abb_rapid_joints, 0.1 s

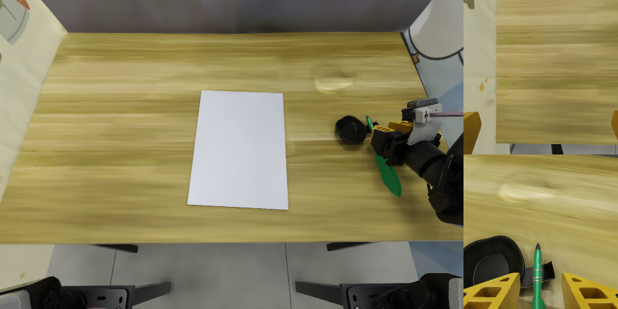R joints -18 90 17 43 -26 -17, 347 -331 54, 87 19 -45, 23 -97 4, 29. L joints 14 76 99 -84 6 13, 273 351 317, 49 3 -87, 1 -100 -3, 94. Camera 62 14 539, 42 -1 -91, -1 -100 1
T_ROB_R: MoveAbsJ [-17.6,89.9,16.6,42.7,-25.5,-17.0], vmax, fine, tool0;
T_ROB_R: g_MoveTo 29.5;
T_ROB_L: MoveAbsJ [13.6,76.4,98.9,-83.6,5.5,12.6], vmax, fine, tool0;
T_ROB_L: g_MoveTo 94.0;

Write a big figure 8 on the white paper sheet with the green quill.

T_ROB_R: MoveAbsJ [-17.7,90.8,16.3,43.2,-25.1,-17.1], vmax, fine, tool0;
T_ROB_R: g_MoveTo 28.5;
